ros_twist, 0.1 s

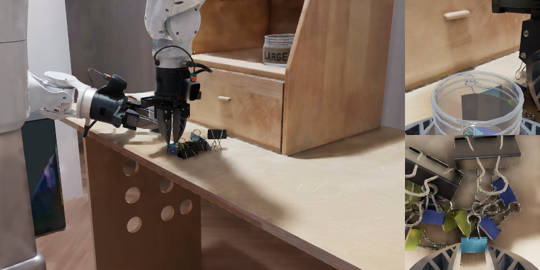R 358 -4 13, 0 0 -100, -100 -1 0, 17. L 381 73 35, 69 -68 -26, -70 -71 0, 50. Camera -197 -792 323, 61 74 -29, 77 -64 -1

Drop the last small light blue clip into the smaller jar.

right_twist: {linear: {x: 0.012, y: -0.007, z: 0.001}, angular: {x: 0.00, y: 0.00, z: 0.00}}
right_gripper: {position: 0.013}
left_twist: {linear: {x: 0.000, y: 0.000, z: 0.000}, angular: {x: 0.00, y: 0.00, z: 0.00}}
left_gripper: {position: 0.009}
